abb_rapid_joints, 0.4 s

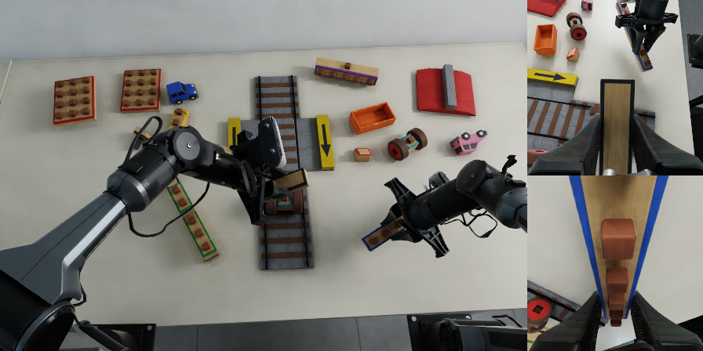R joints -2 88 -37 29 51 35, 215 -232 64, 0 37 -93, -84 -51 -20, 31. L joints -31 92 -66 -46 51 73, 256 -1 204, 8 -68 -73, -99 -14 2, 31. Camera -25 34 827, 43 -1 -90, -3 -100 0
T_ROB_R: MoveAbsJ [-2.4,87.7,-37.3,29.2,51.3,34.7], vmax, fine, tool0;
T_ROB_R: g_MoveTo 31.2;
T_ROB_L: MoveAbsJ [-30.9,91.5,-66.0,-45.7,50.6,73.3], vmax, fine, tool0;
T_ROB_L: g_MoveTo 31.2;

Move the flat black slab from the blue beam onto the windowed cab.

T_ROB_R: MoveAbsJ [-1.5,81.4,-36.1,21.8,49.7,21.6], vmax, fine, tool0;
T_ROB_R: g_MoveTo 0.0;
T_ROB_L: MoveAbsJ [-30.4,90.9,-65.6,-47.5,49.2,74.7], vmax, fine, tool0;
T_ROB_L: g_MoveTo 0.0;
